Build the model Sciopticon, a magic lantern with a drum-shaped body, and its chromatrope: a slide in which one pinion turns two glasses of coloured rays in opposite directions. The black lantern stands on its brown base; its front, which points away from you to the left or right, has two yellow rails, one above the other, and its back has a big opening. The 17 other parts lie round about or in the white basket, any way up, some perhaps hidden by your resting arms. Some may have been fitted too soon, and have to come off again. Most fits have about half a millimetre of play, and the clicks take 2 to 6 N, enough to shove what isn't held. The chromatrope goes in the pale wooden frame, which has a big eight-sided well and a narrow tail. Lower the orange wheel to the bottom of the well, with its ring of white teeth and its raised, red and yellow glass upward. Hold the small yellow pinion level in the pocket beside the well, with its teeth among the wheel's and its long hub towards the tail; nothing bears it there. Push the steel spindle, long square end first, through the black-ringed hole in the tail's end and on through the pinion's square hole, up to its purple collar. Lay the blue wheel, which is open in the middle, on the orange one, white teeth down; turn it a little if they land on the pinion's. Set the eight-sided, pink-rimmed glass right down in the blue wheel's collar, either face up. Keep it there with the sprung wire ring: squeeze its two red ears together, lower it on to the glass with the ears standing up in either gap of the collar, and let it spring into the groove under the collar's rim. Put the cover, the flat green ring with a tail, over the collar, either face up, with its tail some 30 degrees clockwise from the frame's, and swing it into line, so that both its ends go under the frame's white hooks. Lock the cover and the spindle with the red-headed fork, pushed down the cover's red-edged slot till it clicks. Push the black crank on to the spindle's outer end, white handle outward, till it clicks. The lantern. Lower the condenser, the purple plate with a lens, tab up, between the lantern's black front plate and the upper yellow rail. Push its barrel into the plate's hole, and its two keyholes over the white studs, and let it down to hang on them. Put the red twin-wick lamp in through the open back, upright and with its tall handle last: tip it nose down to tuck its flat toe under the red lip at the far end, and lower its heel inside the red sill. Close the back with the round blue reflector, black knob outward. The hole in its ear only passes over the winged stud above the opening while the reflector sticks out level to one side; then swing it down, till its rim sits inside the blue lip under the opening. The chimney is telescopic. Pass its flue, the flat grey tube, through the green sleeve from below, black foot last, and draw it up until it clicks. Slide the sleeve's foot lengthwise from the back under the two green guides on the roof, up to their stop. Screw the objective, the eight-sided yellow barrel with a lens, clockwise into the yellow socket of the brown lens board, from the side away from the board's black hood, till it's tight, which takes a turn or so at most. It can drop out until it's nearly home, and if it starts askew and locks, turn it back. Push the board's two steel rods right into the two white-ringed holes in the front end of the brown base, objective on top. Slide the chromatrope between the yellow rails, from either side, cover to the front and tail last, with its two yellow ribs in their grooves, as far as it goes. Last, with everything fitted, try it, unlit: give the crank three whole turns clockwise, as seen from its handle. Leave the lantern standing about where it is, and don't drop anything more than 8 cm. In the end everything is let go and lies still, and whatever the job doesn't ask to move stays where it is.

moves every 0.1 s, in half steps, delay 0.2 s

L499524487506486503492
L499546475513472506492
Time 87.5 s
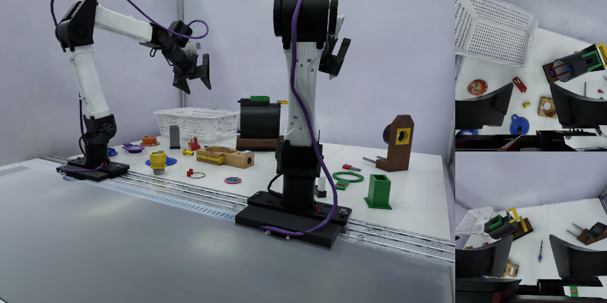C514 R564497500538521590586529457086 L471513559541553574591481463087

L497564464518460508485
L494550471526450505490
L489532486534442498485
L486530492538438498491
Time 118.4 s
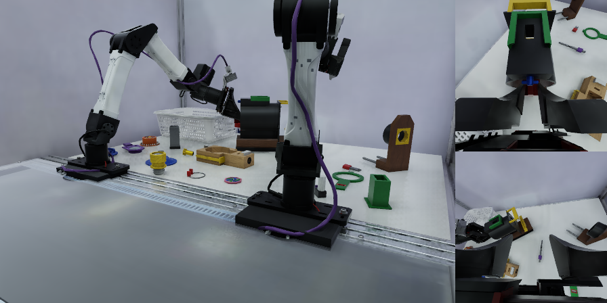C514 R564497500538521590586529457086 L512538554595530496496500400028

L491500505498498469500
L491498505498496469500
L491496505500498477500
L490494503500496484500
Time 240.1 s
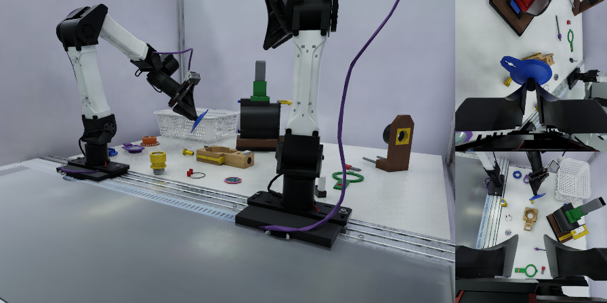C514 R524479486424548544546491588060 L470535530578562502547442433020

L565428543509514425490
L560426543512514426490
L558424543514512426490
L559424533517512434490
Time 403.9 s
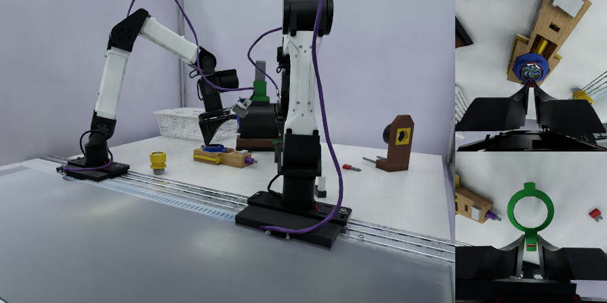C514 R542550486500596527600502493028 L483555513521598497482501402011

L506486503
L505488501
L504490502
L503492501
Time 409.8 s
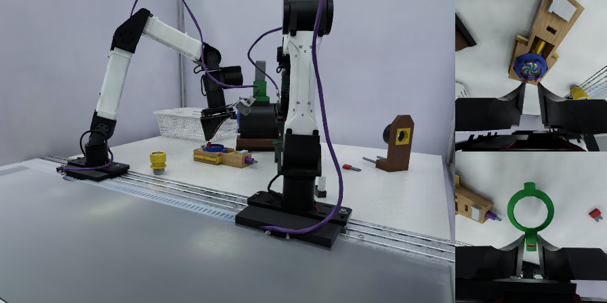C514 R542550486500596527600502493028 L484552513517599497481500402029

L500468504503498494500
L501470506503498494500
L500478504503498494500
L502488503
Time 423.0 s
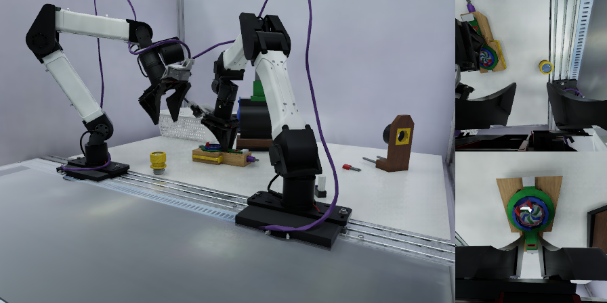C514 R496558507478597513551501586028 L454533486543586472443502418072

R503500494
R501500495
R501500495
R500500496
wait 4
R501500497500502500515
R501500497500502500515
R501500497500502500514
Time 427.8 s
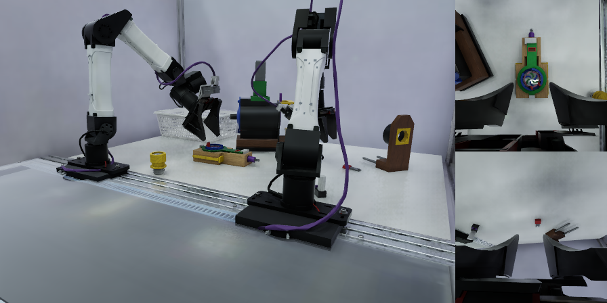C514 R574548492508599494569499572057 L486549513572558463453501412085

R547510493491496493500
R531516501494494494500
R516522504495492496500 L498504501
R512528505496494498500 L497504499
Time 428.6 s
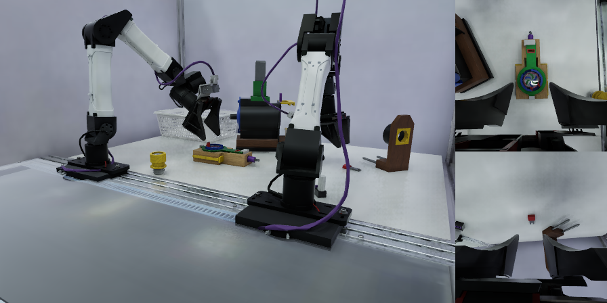C514 R584552491513599491569498572057 L486548513573556461452501412085

R510532494495496499500
R509528495493496500500
R508522493493496500500
R506516494493496500500
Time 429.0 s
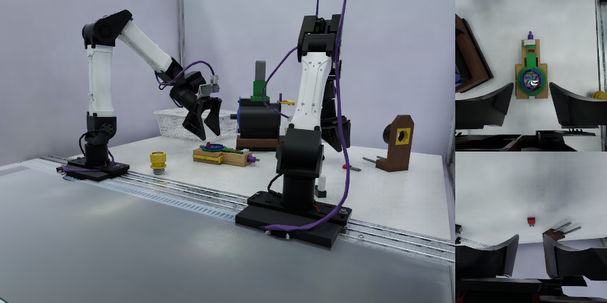C514 R584555490513599491569498572057 L486548513573556461452501412085

R506514494495496499500
R506512494493496500500
R505512492493496500500
R505510492493496500500
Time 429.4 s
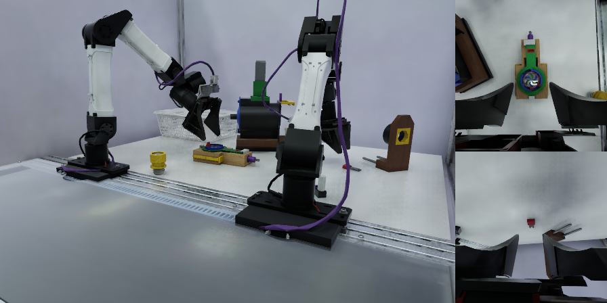C514 R585556490513599491569498572057 L486548513573556461452501412085

R504506495495496499500
hold
hold
hold
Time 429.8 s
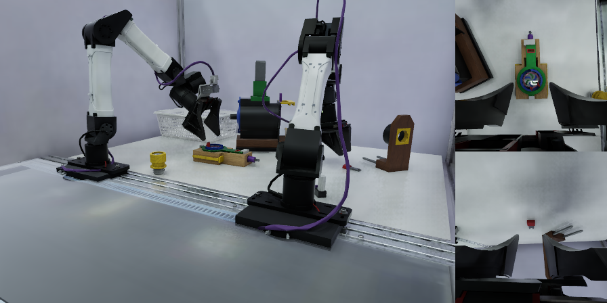C514 R585558490513598489568499573057 L486548513573556461452501412085

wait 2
R501514497
R504530495
R506540494501500502500
R508544493
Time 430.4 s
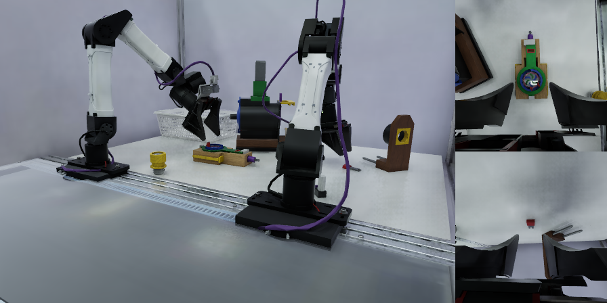C514 R586558490514598488567500574057 L486548513573556461452501412085

R509538499
R508524505
R504520507
R503520505
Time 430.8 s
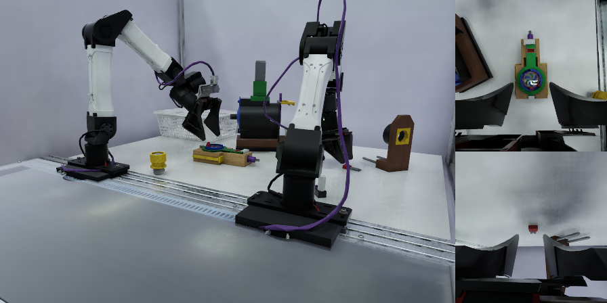C514 R586564487513598486567502574057 L486548513573557461452501412085

R503522501
R504524500
R504524500
R503518501
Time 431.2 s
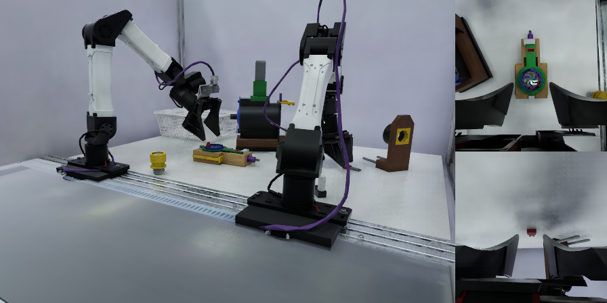C514 R587566488513598487567501574057 L486548513573557461452501412085

R501512502
R499508503
R499506503
R498506501
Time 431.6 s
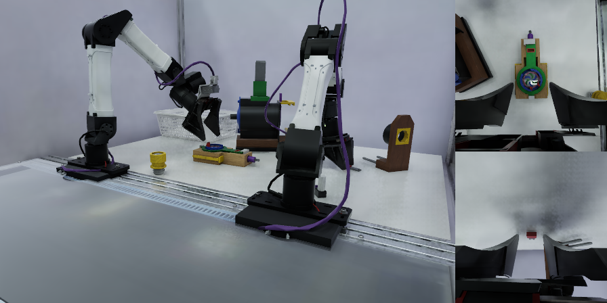C514 R587568487513598487567500574057 L486548513573557461452501412085

R498506501
R498504501
hold
R498502501501502502460
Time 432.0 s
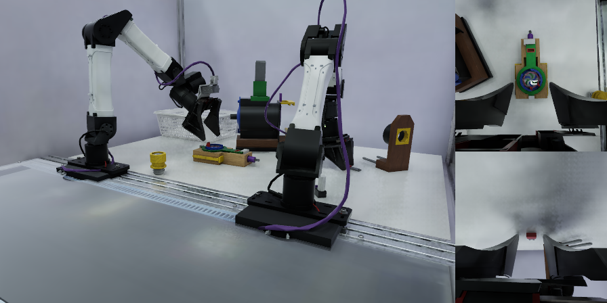C514 R587568487513598487567500574057 L486548513573557461452501412085

R498502501499502503460
R499502498499502503460
R500500500501502502479
R501500502501500502479
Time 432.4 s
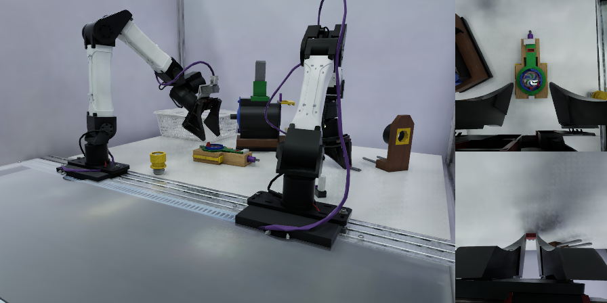C514 R588568488514598488567500574021 L486548513573557461452501412085

R501500502501500502479
hold
hold
hold
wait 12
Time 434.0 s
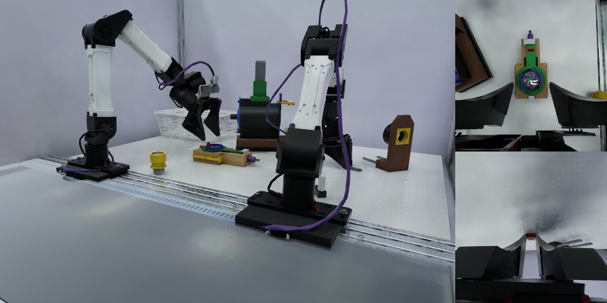C514 R588568487513598488567500574021 L486548513573557461452501412085

R494470501
R490440503
R464418505510498513490
R440402505515496521490
R414398500521496532490
R401388505528494535490
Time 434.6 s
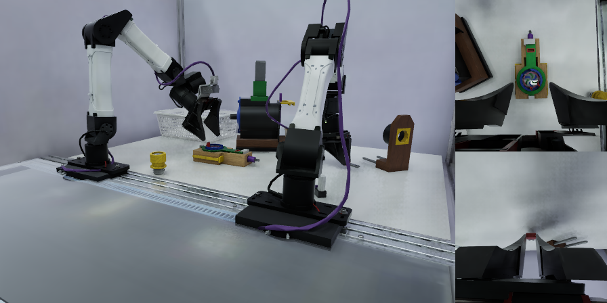C514 R586565489508599490568502574021 L486548513573557461452501412085

R394394509530492535490
R390410507529492537490
R411436499520494530490
R411446495518494531490
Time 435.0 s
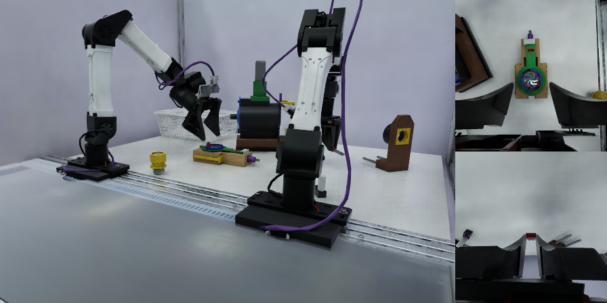C514 R574553493491600504566503575022 L486548513573557461452501412085

R409448496519494533490
R421450493518496527490
R416442499523496531490
R410440505527496533490
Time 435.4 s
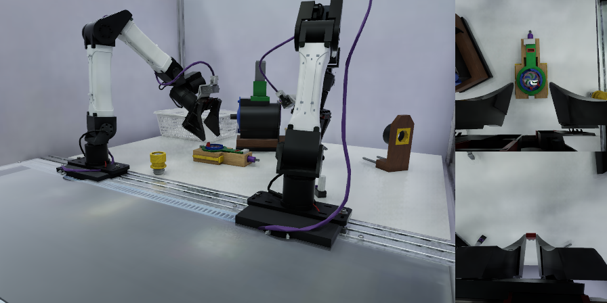C514 R564550494477597511563506577022 L486548513573557461452501412085

R424450501522498526490
R416450508526496529490
R409450512528498532490
R424456510525498527490
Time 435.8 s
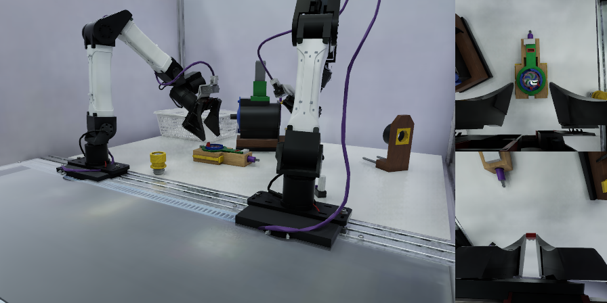C514 R552545494460590519559509580022 L486548513573557461452501412085

R418452514527498530490
R412452517532498534490
R428458512526500529490
R418456514530498531490
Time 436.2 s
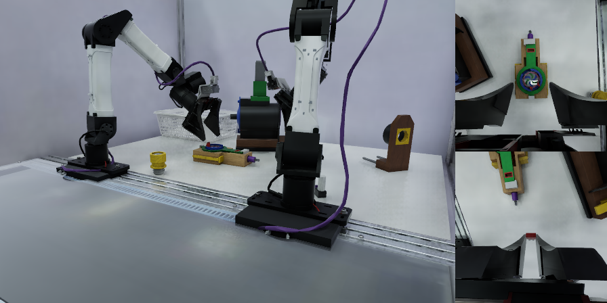C514 R543542495449582525557510582022 L486548513573557461452501412085

R413452521534498533490
R428458515529498529490
R420456517531496533490
R417456524535496535490
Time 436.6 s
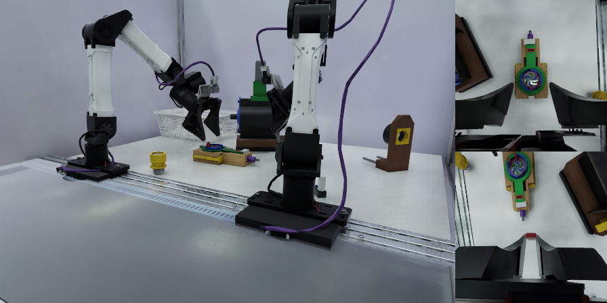C514 R532541497438571532555510583022 L486548513573557461452501412085

R430462516529498529490
R418462518531496533490
R418458526537496534490
R431462520532498530490
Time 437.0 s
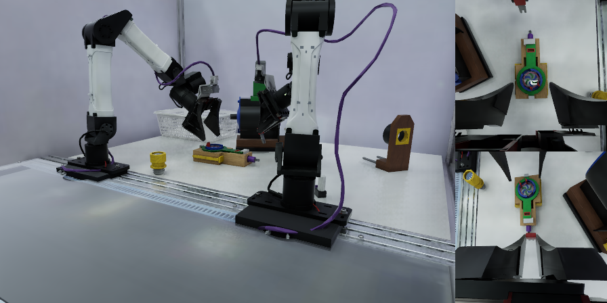C514 R521541498427558537552511585022 L486548513573557461452501412085

R433464521532496527490
R444464526534498526490
R445468521533498525490
R456466517527498519490
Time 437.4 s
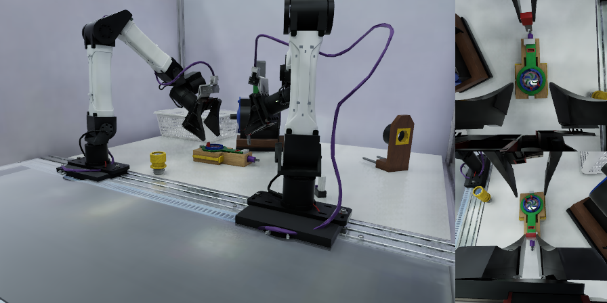C514 R511542500419542541549510586022 L486548513573557461452501412085

R471468517526498512490
R483476515523500507490
R487490505519500505490
R488500500514500504490
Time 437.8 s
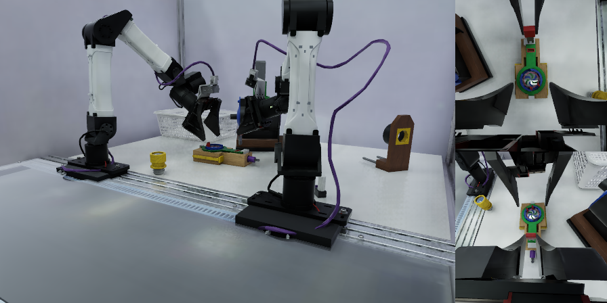C514 R506542502416532544548507587022 L486548513573557461452501412085

R488502500511500503490
R488506500510500501490
R488510500508500502490
R489508497507498500490
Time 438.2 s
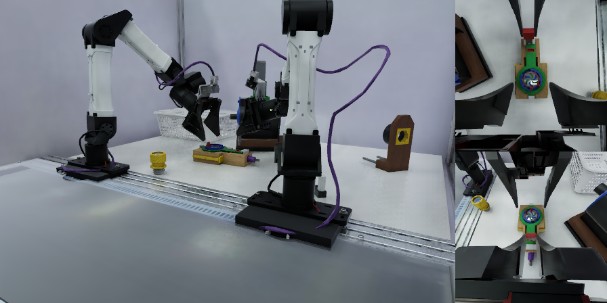C514 R505543502416528546548503587022 L486548513573557461452501412085

R490502499505500501490
R492496498505500501490
R491494496505500501490
R491494496
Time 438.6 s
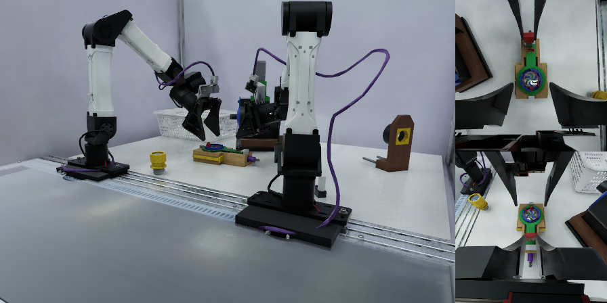C514 R505545502416528546548502588022 L486548513573557461452501412085

R491494496
R492494498
R495492499
R498492501
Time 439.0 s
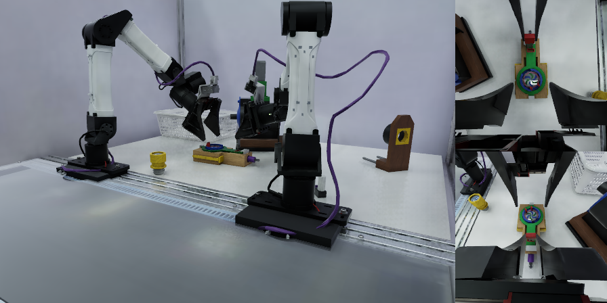C514 R504545502415527546548501588022 L486548513573557461452501412085

R501492502
R503492501
R503494501
R503494501
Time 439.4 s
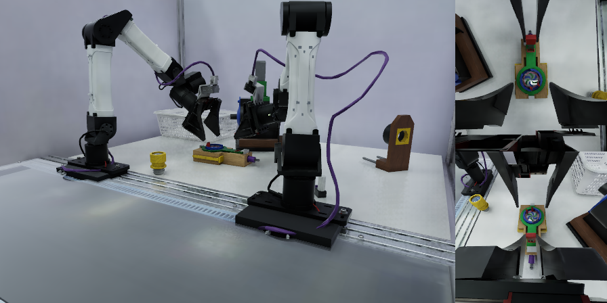C514 R504545502415526546548501588022 L486548513573557461452501412085

R503494501
R503496501
R502498499
hold
hold
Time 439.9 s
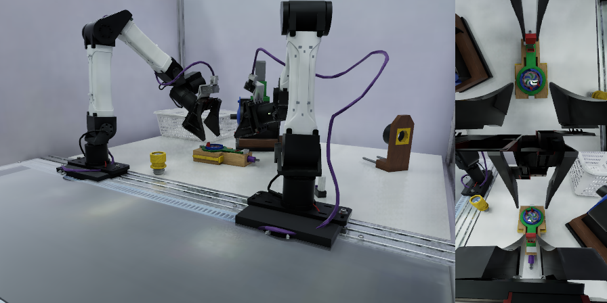C514 R504544502415526546548500588022 L486548513573557461452501412085

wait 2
R501504502
R501508502
R501512502497500499490
R499514503
R499518503495500499490
R499520503493500500490
R499520503493500500490
R499520503
R499520503
R499520503
R500518504
R500510504
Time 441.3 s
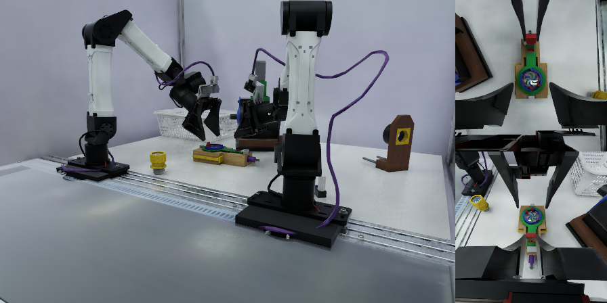C514 R504545502415526546548501588022 L486548513573557461452501412085

R500500507
R499496505
R500496504
hold
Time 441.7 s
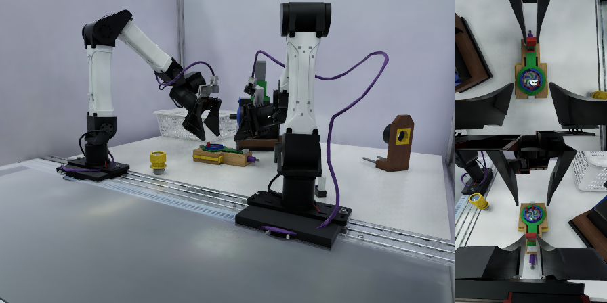C514 R504547502415528545548504588022 L486548513573557461452501412085

hold
hold
hold
R500502500
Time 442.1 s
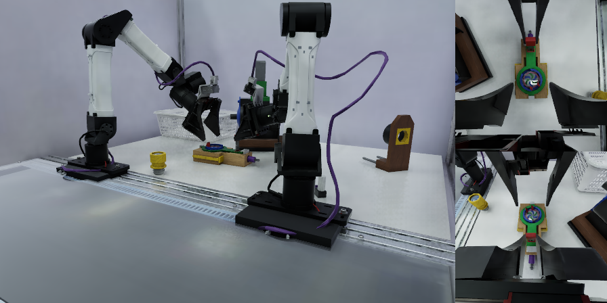C514 R504547502415528545548503588022 L486548513573557461452501412085

R499506503
R499508503
R499508503498500501490
R500506504
R500504504
R500506504500498500490
R500506504
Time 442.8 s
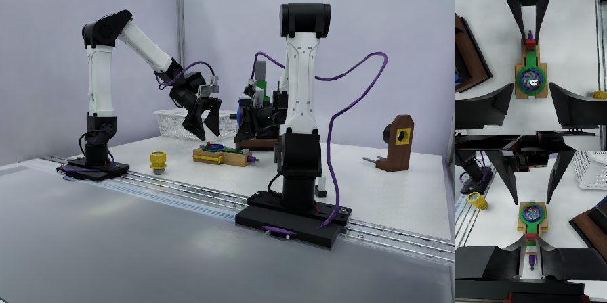C514 R504548502415528545548505588022 L486548513573557461452501412085

R501510502
R502510499504500502490
R503512498505502501490
R503514498506502503490
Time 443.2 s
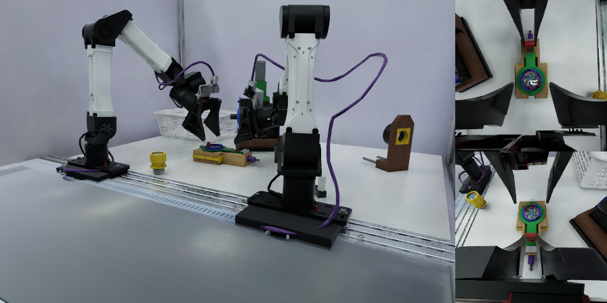C514 R504550503415529545548505588022 L486548513573557461452501412085

R503512498506502503490
R503510498
R502508496
R501508495
